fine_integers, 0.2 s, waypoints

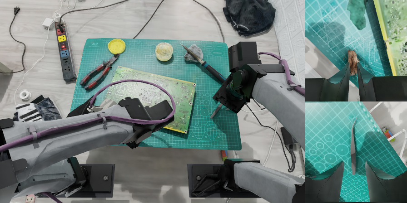R 234 -242 42, 24 -23 -94, -65 -76 1, 35. L 129 63 16, 21 28 -94, 81 -58 1, 11. Camera 15 -1 622, 37 0 -93, 0 -100 0
23394,-24213,4189,27892,-10357,4662,3524,12892,6297,1633,-26237,-13525,-4778,1145

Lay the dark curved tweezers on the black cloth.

23626,-24034,2948,27922,-10356,4679,3484,12452,6715,3338,-26103,-13382,-4572,0
